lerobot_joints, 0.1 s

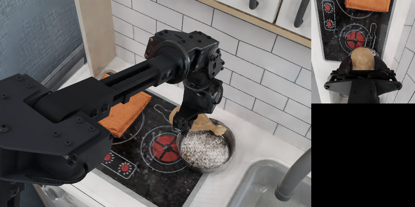R joints -2 23 2 1 66 78, 364 -12 86, -3 1 -100, 99 14 -3, 46. Camera 43 -172 628, 47 33 -82, 58 -82 0
{"j1.pos": -2.4, "j2.pos": 23.1, "j3.pos": 2.5, "j4.pos": 1.5, "j5.pos": 65.5, "j6.pos": 78.2, "grip.pos": 81}

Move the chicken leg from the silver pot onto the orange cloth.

{"j1.pos": 4.2, "j2.pos": 21.4, "j3.pos": 2.6, "j4.pos": 1.4, "j5.pos": 65.8, "j6.pos": 83.1, "grip.pos": 77}
